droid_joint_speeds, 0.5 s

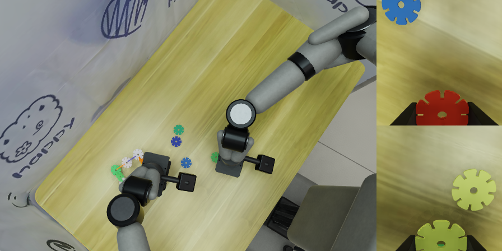R joints -46 41 -76 -115 -45 -37 -77, 251 -30 46, -14 -4 -99, -27 96 0, 32. L joints -52 46 -65 -93 -31 -33 -62, 406 106 70, -7 -16 -98, -32 94 -13, 31. Camera 330 91 875, 10 -17 -98, -86 -52 0

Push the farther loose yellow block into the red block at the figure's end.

[-0.03, 0.16, 0.01, -0.11, 0.28, 0.40, -0.09, 0.69, 0.06, 0.20, 0.07, -0.17, 0.06, -0.01, 0.41, 1.00]
